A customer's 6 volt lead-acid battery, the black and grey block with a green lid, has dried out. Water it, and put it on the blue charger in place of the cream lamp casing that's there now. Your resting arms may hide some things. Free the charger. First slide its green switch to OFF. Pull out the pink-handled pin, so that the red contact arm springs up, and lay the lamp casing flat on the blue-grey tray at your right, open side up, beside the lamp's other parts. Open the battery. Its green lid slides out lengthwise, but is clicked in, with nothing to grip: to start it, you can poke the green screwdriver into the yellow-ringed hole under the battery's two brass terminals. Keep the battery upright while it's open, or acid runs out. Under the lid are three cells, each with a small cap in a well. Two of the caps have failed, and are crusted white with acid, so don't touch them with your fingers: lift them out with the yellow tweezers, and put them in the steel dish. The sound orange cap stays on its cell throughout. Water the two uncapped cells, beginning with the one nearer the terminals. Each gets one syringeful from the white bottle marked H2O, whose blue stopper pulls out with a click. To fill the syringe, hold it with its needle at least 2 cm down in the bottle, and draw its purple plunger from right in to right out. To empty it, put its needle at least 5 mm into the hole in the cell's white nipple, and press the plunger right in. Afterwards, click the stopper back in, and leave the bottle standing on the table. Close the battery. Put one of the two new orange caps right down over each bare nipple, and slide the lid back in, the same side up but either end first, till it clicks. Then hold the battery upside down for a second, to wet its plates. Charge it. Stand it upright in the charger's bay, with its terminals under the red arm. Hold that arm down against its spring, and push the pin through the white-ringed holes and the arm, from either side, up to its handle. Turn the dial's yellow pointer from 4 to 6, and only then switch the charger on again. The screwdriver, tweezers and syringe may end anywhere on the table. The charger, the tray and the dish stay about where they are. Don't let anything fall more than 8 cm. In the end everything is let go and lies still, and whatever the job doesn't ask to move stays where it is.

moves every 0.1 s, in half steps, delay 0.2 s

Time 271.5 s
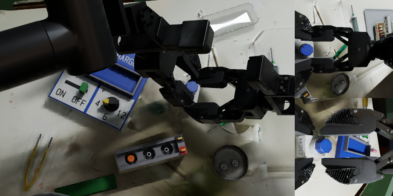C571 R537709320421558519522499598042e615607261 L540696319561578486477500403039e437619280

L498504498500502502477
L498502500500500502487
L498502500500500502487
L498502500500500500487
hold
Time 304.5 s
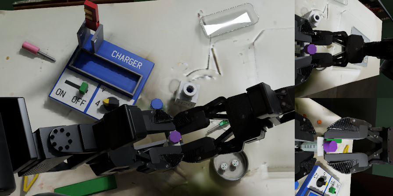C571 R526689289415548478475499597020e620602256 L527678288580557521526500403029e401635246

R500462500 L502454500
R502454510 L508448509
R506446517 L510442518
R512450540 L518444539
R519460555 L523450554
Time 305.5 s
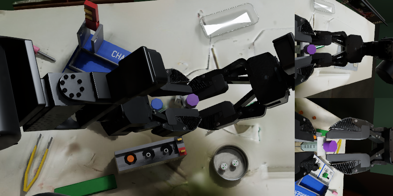C571 R531672302415547477474500597020e622595256 L533660302580557521525499403029e409632259

R521510553 L519504553
R522514547 L519508543
R518512537 L515506536
R511508522 L510502520
R507512513 L507510513
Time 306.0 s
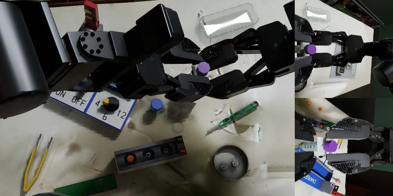C571 R536672315415547478474499597020e617599262 L538660315580556521526500403029e416631265

R506518509 L507514507
R504520507 L505518505
R503516505 L505514503
R503514505500502500490 L505514503498502502500
R503514505 L505514503
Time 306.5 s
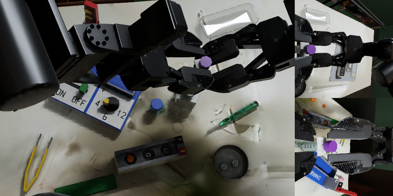C571 R538676318415548478475499597020e614602264 L539662318580556521526500403029e418631266

R503514505 L505512505
R503510504 L503510504
R502506502 L504504501
hold
hold
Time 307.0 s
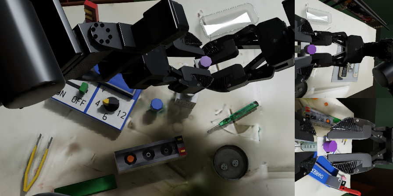C571 R538678320415548479475499597020e612604265 L539665319579557520525500403029e419631267

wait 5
R500510500 L500510498
R500520500 L500520498
R502526498 L500528498
R502526500 L498530498
R500524500 L498528498
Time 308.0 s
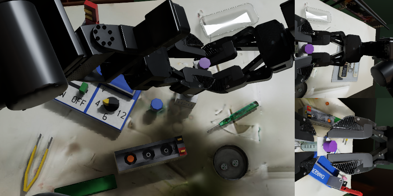C571 R538681320415548479475499597020e611605266 L540667319580557520525500403029e419631266

R500524500 L498528498
R502526500 L498528498
R502526500 L498530498
R502516500 L498520498
R500506502 L498510498
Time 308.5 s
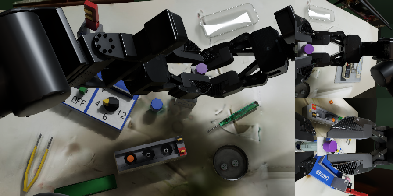C571 R538687319415548479475499597020e608609267 L540673319580557520525500403029e419633265

L498502498500500498480
L498502498500500498480
L496504501500498500484
L498502498500498500490
L498502498500500500490
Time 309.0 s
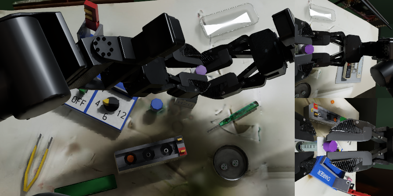C571 R538689319415548478475499597020e607611267 L540675319580556520525500403020e419634264

L498502498500500500490
L498488498
L500474498
L500464498
L502462500
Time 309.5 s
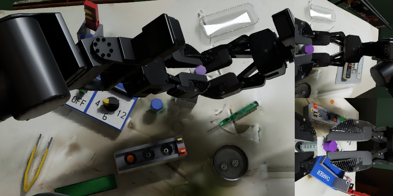C571 R538688319415547478475499597020e607611267 L540674319580557521525500403020e419634264

L502472500
L502476500
L502478500
L502478498
L502480498
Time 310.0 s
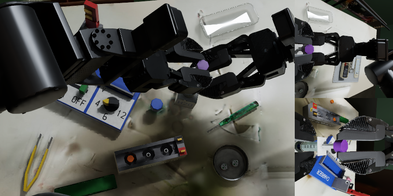C571 R538688319415547478475499597020e607611267 L540668319580557521525500403020e419632266

L502486500
L502486500
L500484498
L500482498
L500488498500500500514
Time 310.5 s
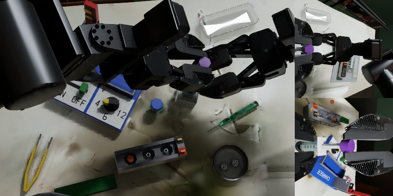C571 R538688320415548479475499597020e607611267 L540665319580557521525500403020e419631267

L502492498500500500511
L504492499500500498508
R495498495 L502494500
R495498495 L502496500
R495498495
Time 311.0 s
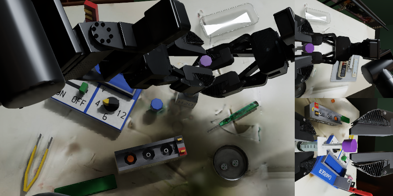C571 R539689320415548479476499597020e607611267 L540664319580557521525500403029e419631267

R495498495
R497498496
hold
hold
hold
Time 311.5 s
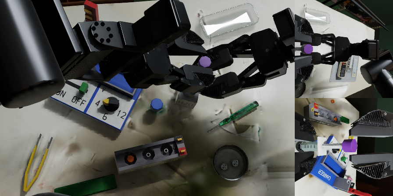C571 R538688320415548479476499597020e608610267 L540663319580557521525500403029e419631267

hold
R498484498 L500486500
R498470498 L500472500
R498462502 L500462502
R498462500 L500462502
R498462498 L500462500
R495460497 L498460498
R481460475 L485458478
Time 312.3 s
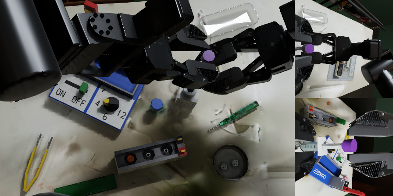C571 R539681320415548479476499597020e611605265 L540657319580557521526499403029e419629268

R469460455 L471460459
R471470457 L474474464
R468484453 L470492461
R462494444 L463500448
R461496440 L462504444
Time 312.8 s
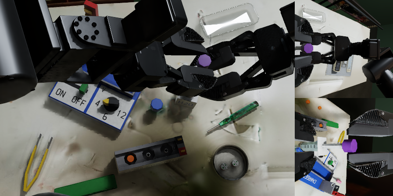C571 R534673313415548479476499597020e618599260 L536649312580556521525500403029e416629267

R461500440e517504474 L463508446
R461508438e515510474 L460514443
R462508442 L462518444
R463514446 L467522449
R468520453 L469526455
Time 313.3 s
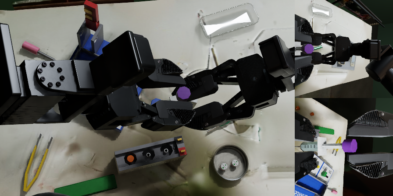C571 R525674299415548479476499597020e622598254 L527650298580556521525500403029e407631258

R474524454 L472526461
R480518463 L477522468
R487512476 L486514480
R491516486 L491518487
R494520489 L494520491
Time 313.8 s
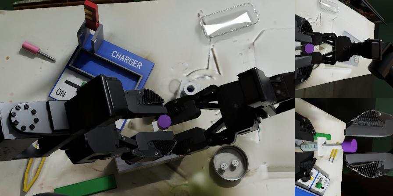C571 R519678290415548479475499597020e623599253 L521655289580556521526500403029e398631248

R496520489 L494522489
R496516491 L494518491
R494514493 L494516491
R494514493 L494516491
R496516493 L496516491
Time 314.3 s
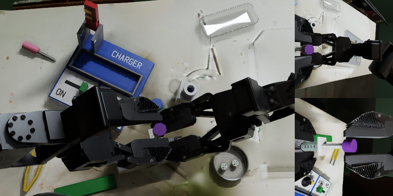C571 R518681288415548479475499597020e622601253 L519658287580556521526500403029e396631245

R496514493 L496514493
R499508494 L497510495
R500504498 L497506496
R500502498 L498504498
L500502498
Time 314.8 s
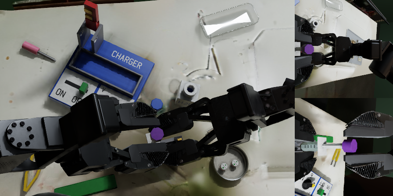C571 R517684287415548479475499597020e621602254 L519661286580556521526500403029e394631243

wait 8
R498504500 L496502501
R496506499 L496504499
R498508500 L495508497
R500508500 L499508494500502498500
R502510502 L499512496
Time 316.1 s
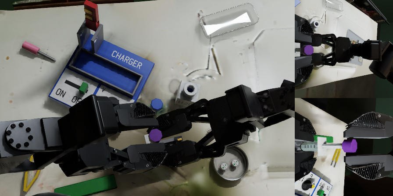C571 R516685286415548479475499597020e621603254 L518662286580556521526500403029e394631243

R502512502 L498514498
R502514502 L496516499
R500514502 L496516499500500500500
R500512502 L498518498
R502512502 L498518498
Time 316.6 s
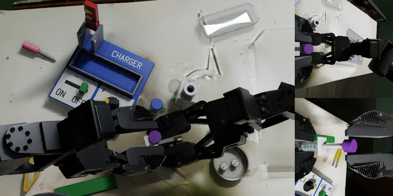C571 R516687286415548479475499597020e620604255 L518664286581555521525501403029e393630241

R502508500 L498512498
R502504500 L498506498
L498504500
hold
hold
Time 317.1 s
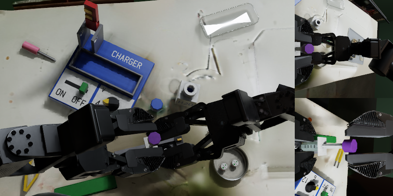C571 R516689286415548479475499597020e619605256 L518666285581555521525501403029e392631240

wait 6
L500500500500500500480
L500500500500500500480
L500500500500500500484
L500500500500500500490
L500500500500500500490
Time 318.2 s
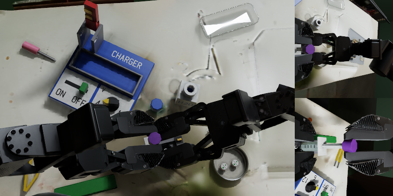C571 R516689286415548479475499597020e620605256 L518666285581556521525500403020e392631240

L500500500500500500490
L500514500
L500528500
L500536498
L500534498
L498524498
L498520498
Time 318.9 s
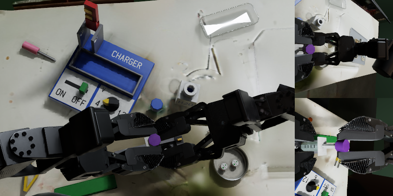C571 R517689286415548479475499597020e620605255 L518671286581555521525501403020e392631238

L498520498
L498522498
L498520498
L498518498
L498518498
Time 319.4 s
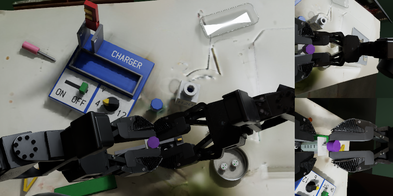C571 R517689286415548479475499597020e620605255 L518675286581555521525501403020e392632237

L498514498
L498510498500500500514
L498510498498500500511
L498508498498500502508
hold
